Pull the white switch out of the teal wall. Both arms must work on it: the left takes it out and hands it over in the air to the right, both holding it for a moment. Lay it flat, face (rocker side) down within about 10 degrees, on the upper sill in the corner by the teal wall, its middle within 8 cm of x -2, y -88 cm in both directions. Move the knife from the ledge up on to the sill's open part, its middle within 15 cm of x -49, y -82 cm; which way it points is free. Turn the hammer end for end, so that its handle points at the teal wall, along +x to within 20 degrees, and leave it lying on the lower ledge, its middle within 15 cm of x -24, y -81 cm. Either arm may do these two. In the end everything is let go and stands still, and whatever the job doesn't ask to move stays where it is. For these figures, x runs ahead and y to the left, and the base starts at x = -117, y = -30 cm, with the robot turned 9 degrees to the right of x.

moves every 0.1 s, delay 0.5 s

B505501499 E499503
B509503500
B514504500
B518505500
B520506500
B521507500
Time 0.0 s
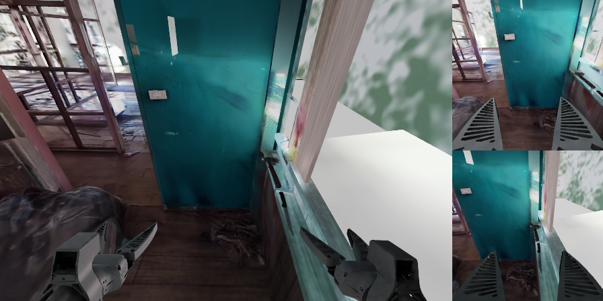C532 R568612329498536593600503501119e549560169 L436612330496536593600502503119e439559167 E500533

B521507500
B521507500
B521507500
B521507500
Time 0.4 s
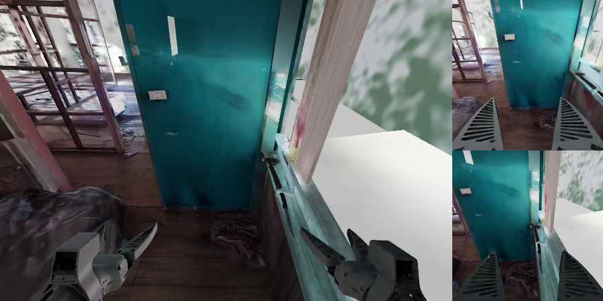C533 R570611325499536593600503500119e550560165 L438611327497536593600502502119e440559164 E500533

B521507500
B521507500
B521507500
B521507500
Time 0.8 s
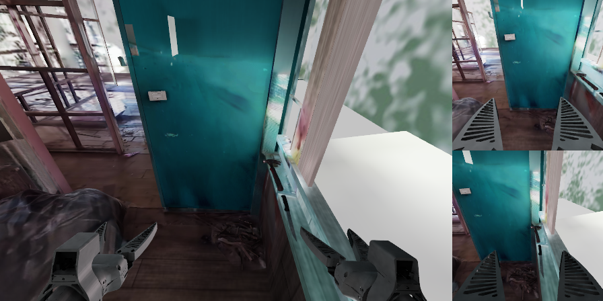C533 R570613327498536593600503500119e551561166 L438613328497536593600502503119e441561165 E500533

B521507500
B521507500
B521507500
B521507500
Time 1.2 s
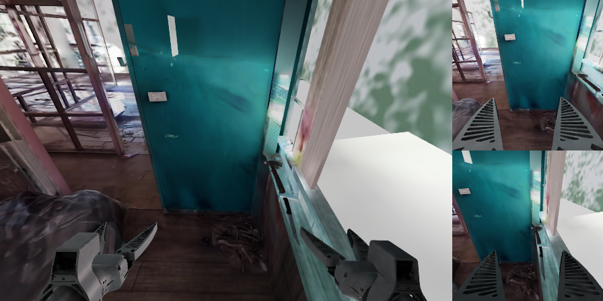C532 R567610332498536593600503501119e548558171 L435610332496536593600502503119e438557169 E500533

B520507500
B520507500
B520507500
B521507500
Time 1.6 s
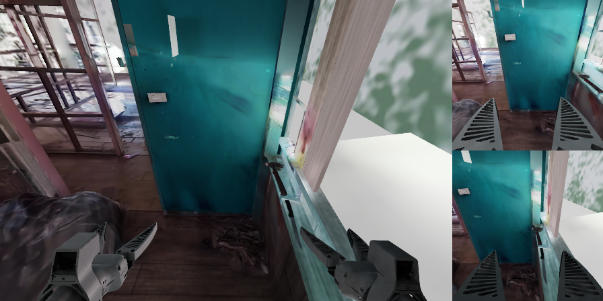C533 R573611327499536593600503500119e553559167 L441611329497536593600502502119e443559166 E500533

B521507500
B521507500
B521507500
B521507500
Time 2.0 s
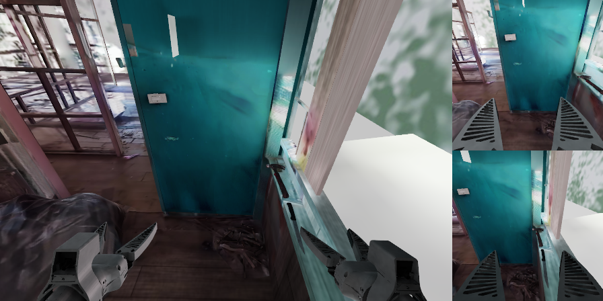C533 R571610328499536593600503500119e551558167 L439610329497536593600502502119e441558166 E500533

B521506500
B521506500
B521507500
B521507500
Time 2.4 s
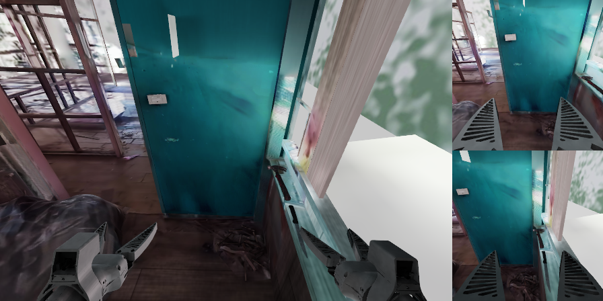C532 R570614328499536593600503500119e550562167 L438614330497536593600502502119e440561166 E500533

B521507500
B521507500
B521507500
B521507500
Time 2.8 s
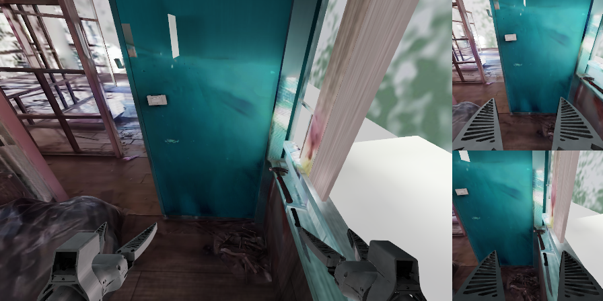C533 R576613326500536593600503499119e555561165 L444613329498536593600502502119e445560165 E500533

B521507500
B521507500
B521507500
B521507500
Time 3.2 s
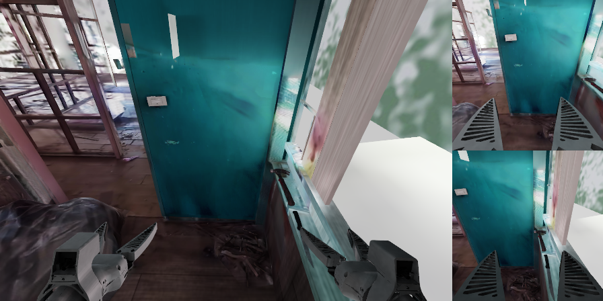C532 R571611327499536593600503500119e550559167 L439611329497536593600502502119e440558166 E500533

B520507500
B520507500
B520507500
B521507500
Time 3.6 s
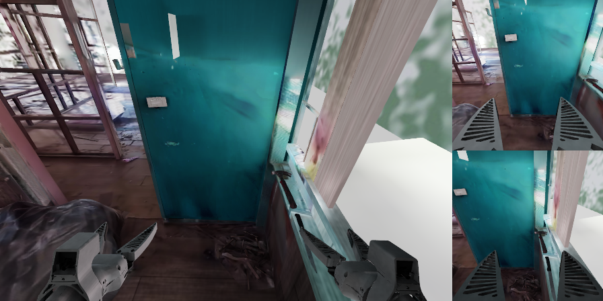C533 R570609327499536593600503500119e550557166 L438609329497536593600502502119e440557166 E500533

B521507500
B521507500
B521507500
B521507500
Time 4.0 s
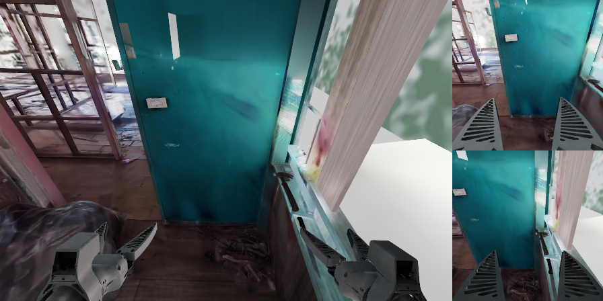C534 R569614328499536593600503500119e549562167 L437614329497536593600502502119e439562166 E500533

B521507500
B521507500
B521507500
B521506500
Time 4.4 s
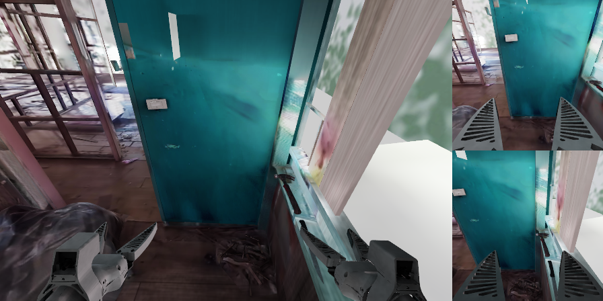C532 R574611326498536593600503500119e555559165 L442611327497536593600502503119e445559164 E500533

B521506500
B521506500
B521507500
B521507500
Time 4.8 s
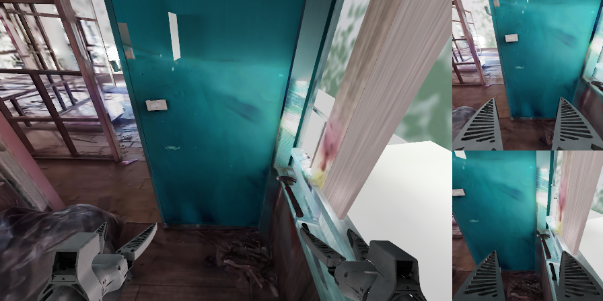C532 R572612328498536593600503501119e554560167 L440612329496536593600502503119e444560165 E500533

B521507500
B521507500
B521507500
B520507500
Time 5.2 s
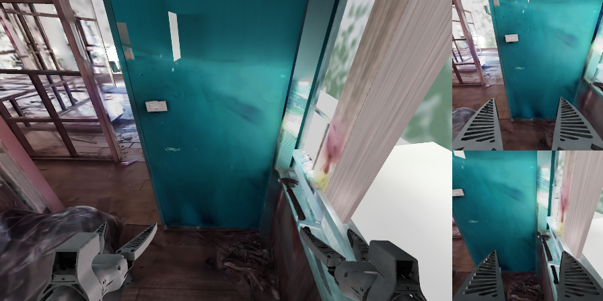C532 R571616324498536593600503500119e551564163 L438616325496536593600502503119e442564161 E500533

B520507500
B520507500
B521507500
B521507500
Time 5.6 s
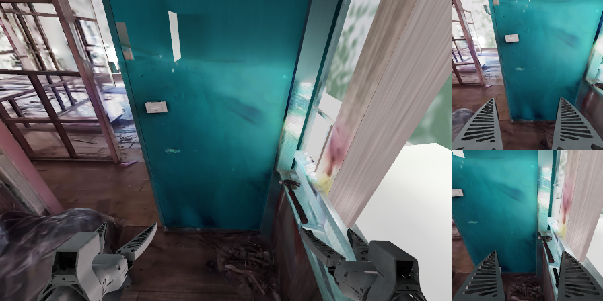C532 R571614328499536593600503500119e552562167 L439614330497536593600502502119e442562167 E500533

B521507500
B521507500
B521507500
B521507500
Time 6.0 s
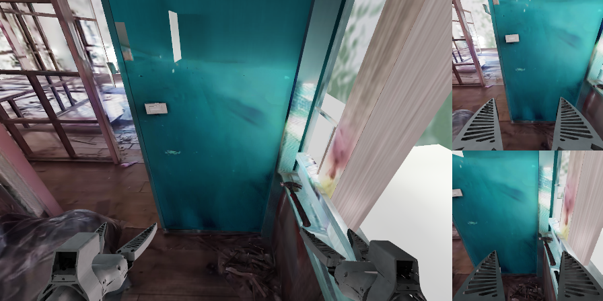C533 R569613326499536593600503500119e549561165 L437613328497536593600502502119e439560164 E500533

B521507500
B521507500
B521507500
B521507500
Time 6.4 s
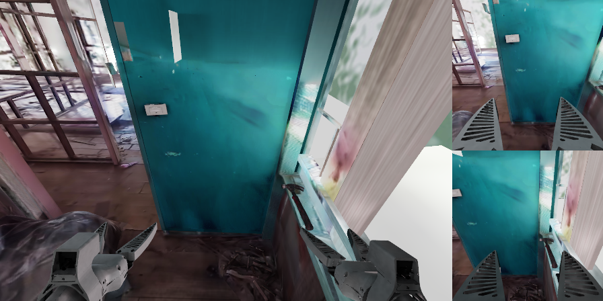C532 R570612327499536593600503500119e550560166 L438612329497536593600502502119e440560166 E500533

B521507500
B521507500
B521507500
B521507500
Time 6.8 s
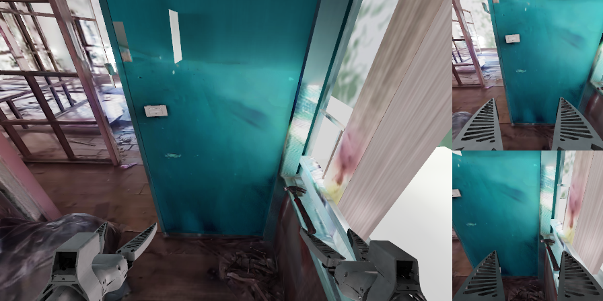C533 R568613329499536593600503500119e549561168 L436613330497536593600502503119e439560167 E500533

B521507500
B520507500
B520507500
B520507500
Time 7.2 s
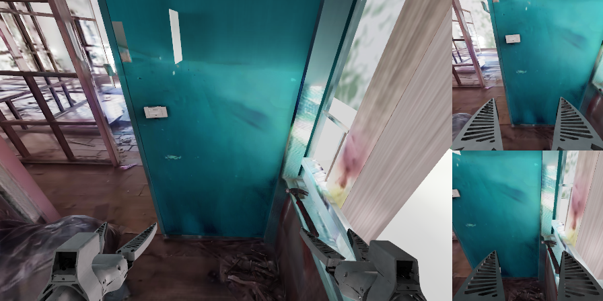C532 R568605327499536593600503500119e548553166 L436605329497536593600502502119e438552166 E500533

B521507500
B521507500
B521507500
B521507500
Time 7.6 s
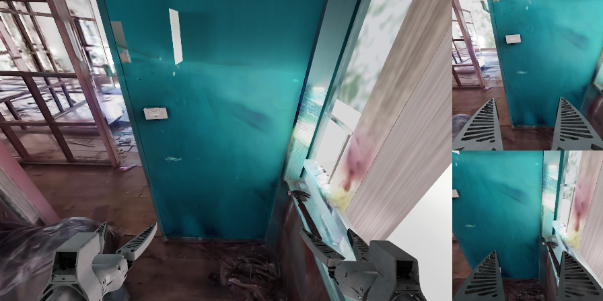C532 R569615326498536593600503501119e551563164 L436615325496536593600502504119e441562162 E500533

B521506500
B521506500
B521506500
B521507500
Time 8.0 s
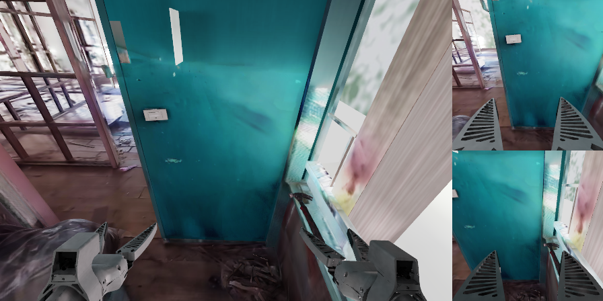C532 R571614326499536593600503500119e552562165 L439613327497536593600502502119e442561164 E500533

B521507500
B521507500
B521507500
B521507500
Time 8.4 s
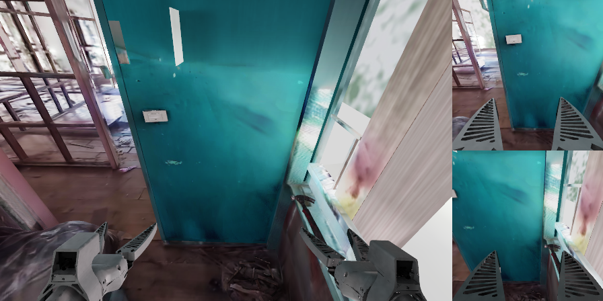C532 R569610327499536593600503500119e549558166 L437610329497536593600502502119e439558165 E500533

B521507500
B521507500
B521507500
B521507500
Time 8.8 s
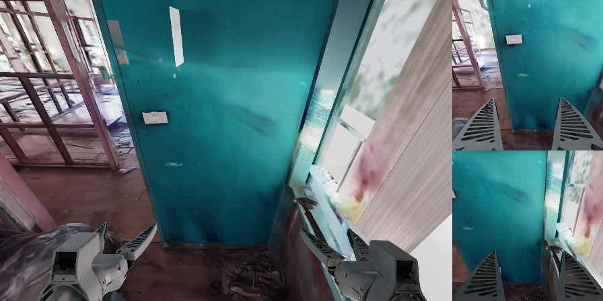C532 R571611328499536593600503500119e551559167 L439611329497536593600502502119e441558166 E500533

B520507500
B520507500
B520507500
B521507500
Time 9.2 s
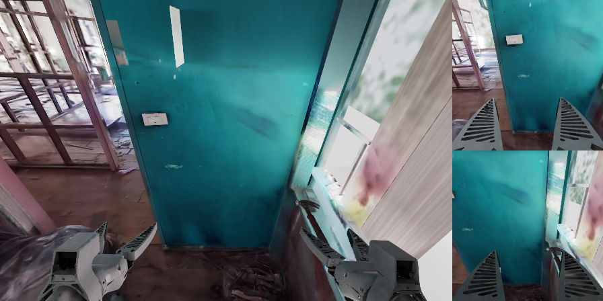C532 R569613328498536593600503500119e550561168 L437613330497536593600502503119e440560166 E500533

B521507500
B521507500
B521507500
B521507500
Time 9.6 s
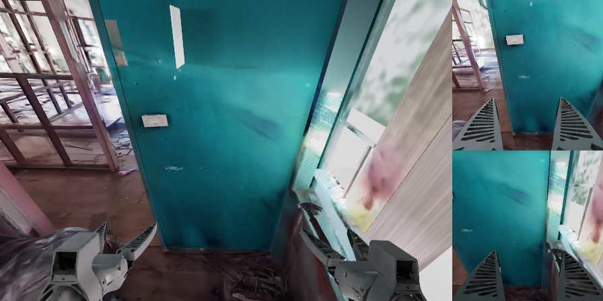C533 R568611327498536593600503500119e549559167 L436611328496536593600502503119e440559165 E500533

B521507500
B521507500
B521507500
B521507500
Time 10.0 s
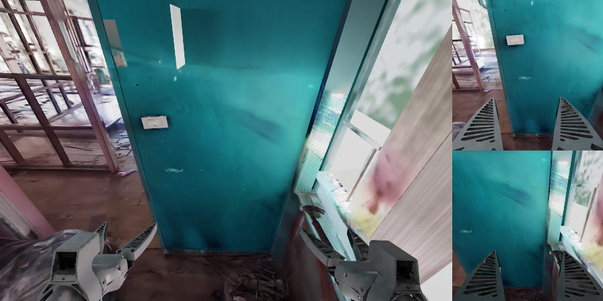C533 R571615332499536593600503500119e551563171 L439615334497536593600502503119e441563170 E500533

B521507500
B521507500
B521507500
B521507500
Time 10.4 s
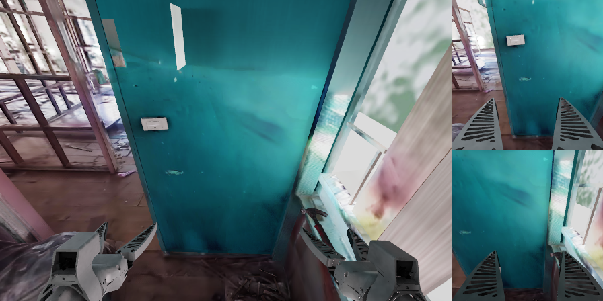C532 R569613325499536593600503500119e549561165 L437613327497536593600502502119e439560164 E500533

B521507500
B521507500
B520506500
B520506500
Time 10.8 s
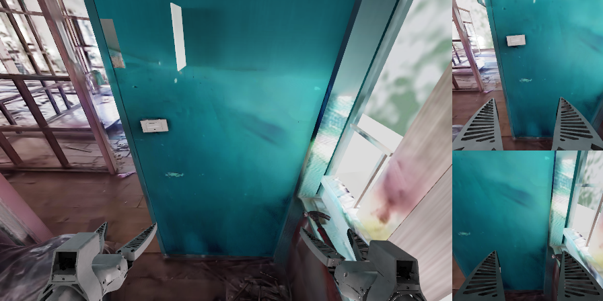C532 R571610329497536593600503502119e554558168 L439610329495536593600502504119e444557165 E500533

B520506500
B521507500
B521507500
B521507500
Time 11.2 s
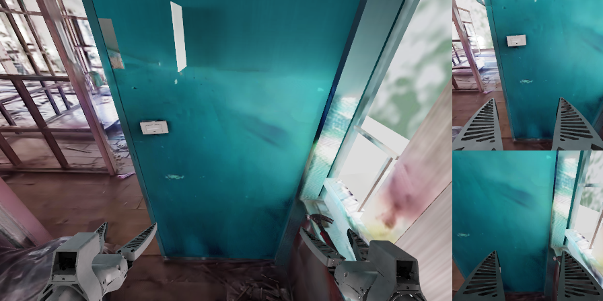C532 R565612326499536593600503500119e546560166 L433612328497536593600502503119e436560165 E500533

B521507500
B521507500
B521507500
B516506500
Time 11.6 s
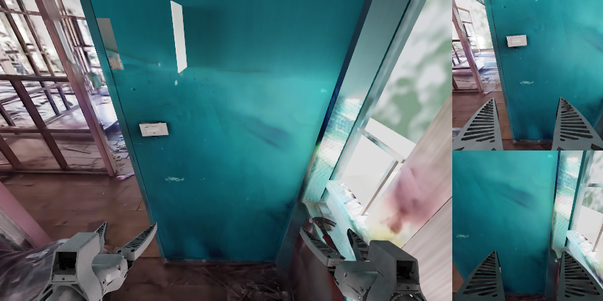C533 R570615329499536593600503500119e551563168 L438615331497536593600502503119e441563167 E500533

B511504500
B507503500
hold
hold
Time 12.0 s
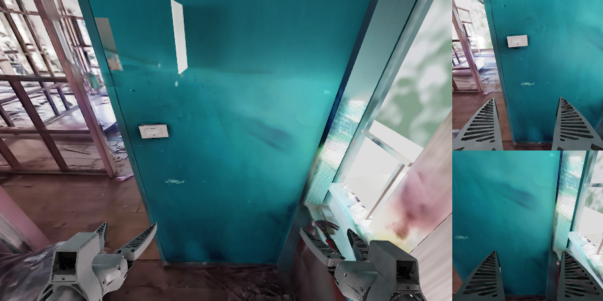C532 R572610327498536593600503501119e553558166 L440610328496536593600502503119e443558164 E500533

hold
hold
hold
R505507496499500500460
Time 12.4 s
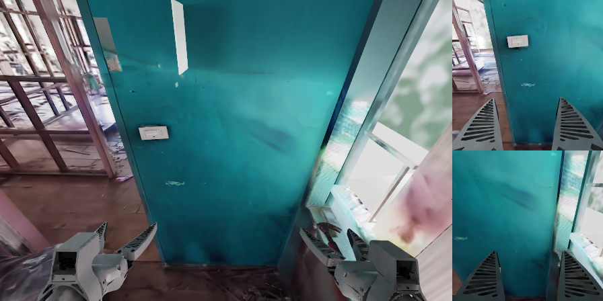C532 R572612323499536593600503500119e553560162 L440612324497536593600502502119e443560161 E500533

R510514492498501500460
R521528483496502500460
R529538477495503500480
R535546472494503499489e509497497
R537549470494504499500e512499498
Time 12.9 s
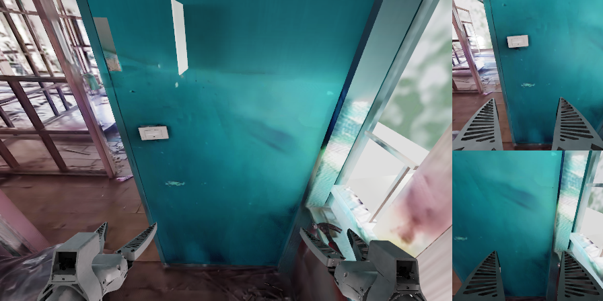C532 R570611326499536593600503499109e549559166 L438611329497536593600502502119e439559166 E500533

R536550469494503499500
R537550469494503499500
R537549471494503500500
R537547472494504500500
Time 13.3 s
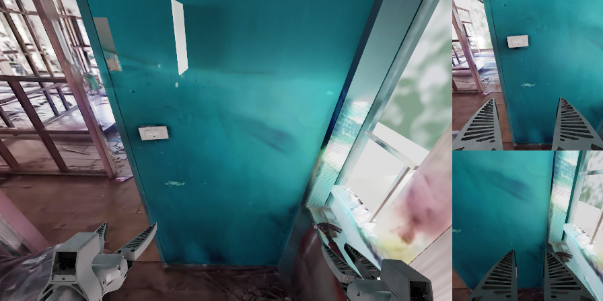C532 R579623319502541591600503496054e549558165 L438611329497536593600502502119e439559166 E500533

R537547473494503499500
R537547473494503499500
R538547474495503500500
R538547474495504500500
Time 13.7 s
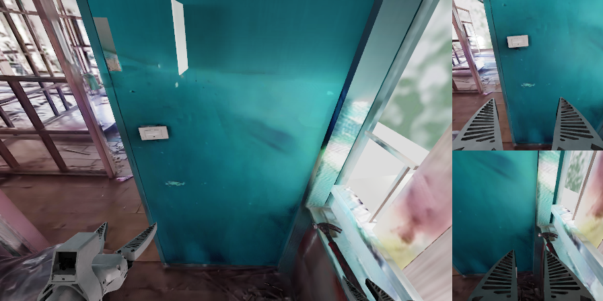C532 R594644306507549587600501491054e553560165 L438611329497536593600502502119e439559166 E500533

R536545476495503499500
R533541478495503499500
R525529485497502500500
R517519492499501500500
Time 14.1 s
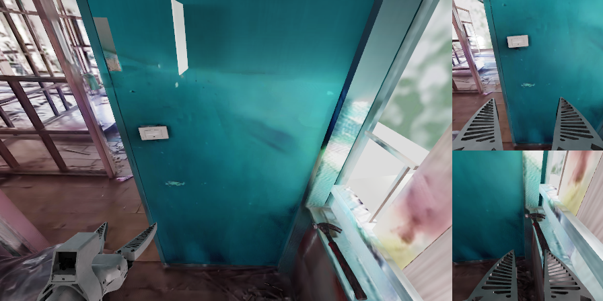C532 R609663293511557581599499487054e556565168 L438611329497536593600502502119e439559166 E500533

R509508499
R504501502
R502498504
R502499503
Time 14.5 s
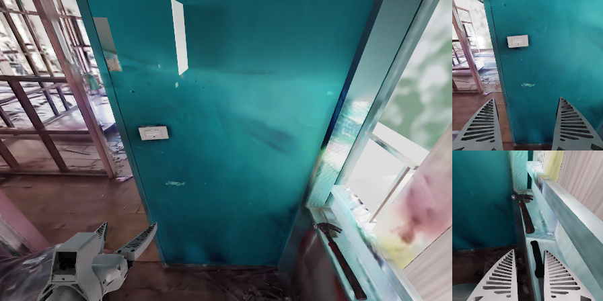C532 R623681282515563576598497482054e560572171 L438611329497536593600502502119e439559166 E500533

R502499503
R502499503
R501499502
hold
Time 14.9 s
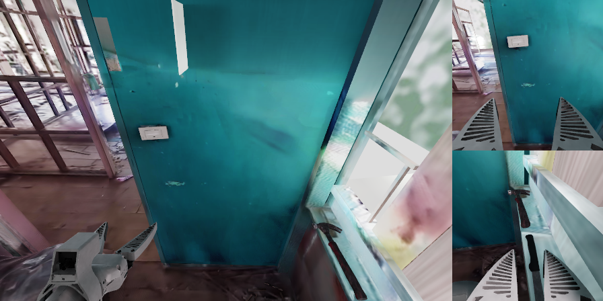C532 R626685280516564575598497482054e562575173 L438611329497536593600502502119e439559166 E500533

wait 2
R502505504501500500493
R503510508502500500493
R503519515505500501500
R502526521507499501500
R502527522506499501500
R502524521505499501500
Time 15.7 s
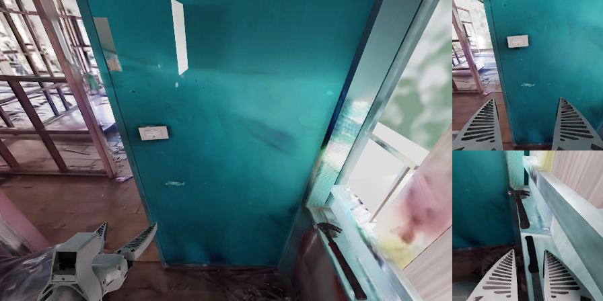C532 R626685281516563576598497482053e562576174 L438611329497536593600502502119e439559166 E500533

R502520516
R502517513
R502512510
R501509507
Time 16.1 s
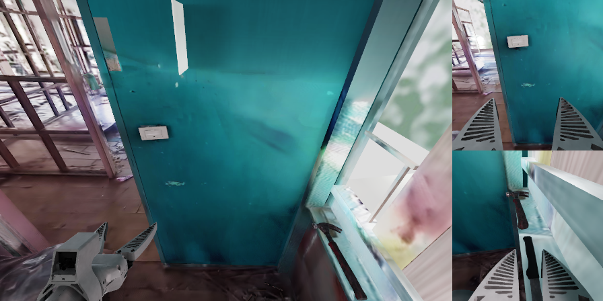C532 R629692286516558580598499481047e564584181 L438611329497536593600502502119e439559166 E500533

R499505504
R498502502
R497501500
R497502500
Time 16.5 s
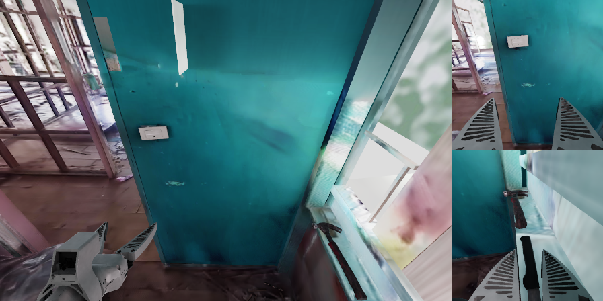C532 R631700291515556582598500481047e566592189 L438611329497536593600502502119e439559166 E500533

R497502500
R497502500
R497501500
R498501500
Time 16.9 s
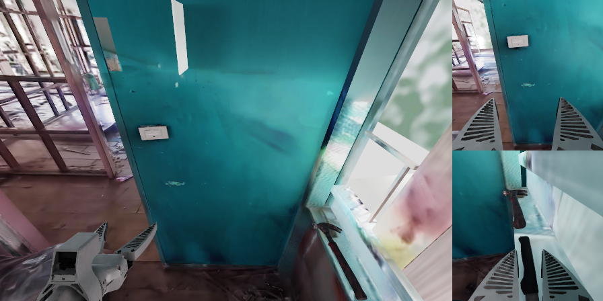C532 R632701293515556582598501482047e567594192 L438611329497536593600502502119e439559166 E500533

hold
hold
hold
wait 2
R500500500500500500460
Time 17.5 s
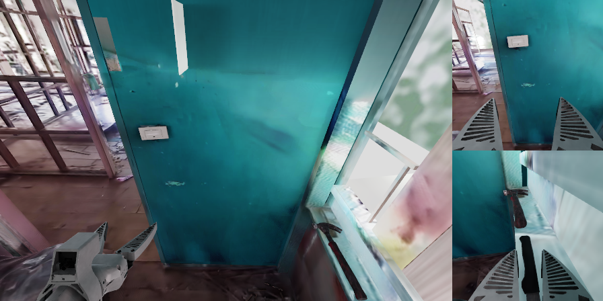C532 R631701293515556582598500482047e567594192 L438611329497536593600502502119e439559166 E500533

R500500500500500500460
R500500500500500500473
R500500500500500500478
R500500500500500500478
R500500500500500500478
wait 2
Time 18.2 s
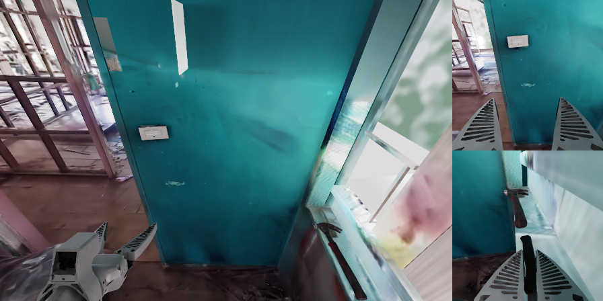C532 R631701293514556582598500482022e567594192 L438611329497536593600502502119e439559166 E500533

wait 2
R497495500
R495490499
R488478493
R481467489
R479454483
R480447480
R487441479
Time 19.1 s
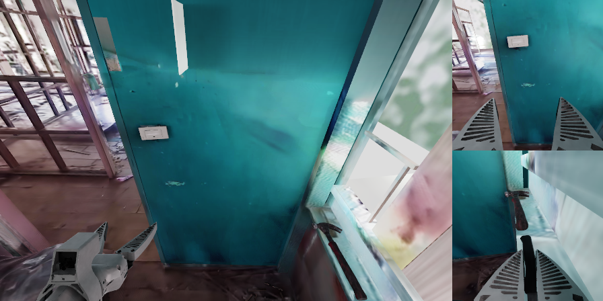C532 R630699294514555582599500483022e567592190 L438611329497536593600502502119e439559166 E500533

R494438479
R502438479
R504440480
R516453478498496500490
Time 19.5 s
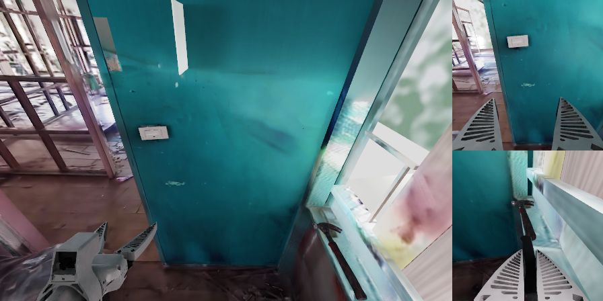C532 R623683292514555583599500484022e562582179 L438611329497536593600502502119e439559166 E500533

R525466475498491500490
R539485474498486500490
R549498474499483500490
R545510481500486499490
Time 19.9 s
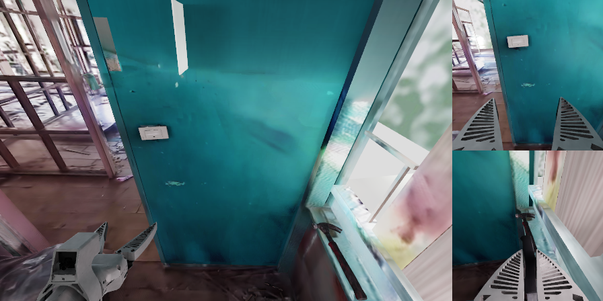C532 R620658287514554583599500483022e559564167 L438611329497536593600502502119e439559166 E500533

R536514490501490499490
R521515498501495500490
R513515503
R504511504
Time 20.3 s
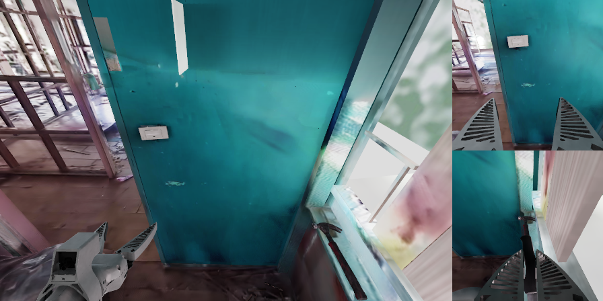C532 R632647277501556583600501498022e569556163 L438611329497536593600502502119e439559166 E500533

R501507502
R500502501
hold
hold
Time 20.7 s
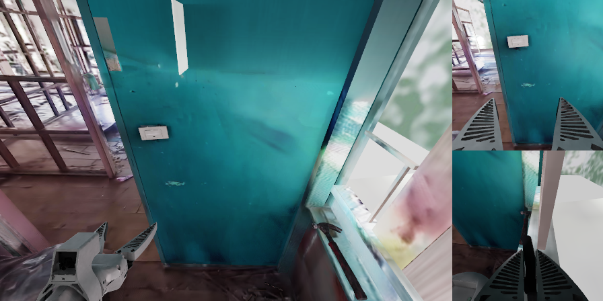C532 R643653272491556582599500510022e583564169 L438611329497536593600502502119e439559166 E500533

hold
R500500501500500500531 L499499507501499497463
R500500500500500500531 L497498513501499493463
R501500500500500500527 L494495525503497486482
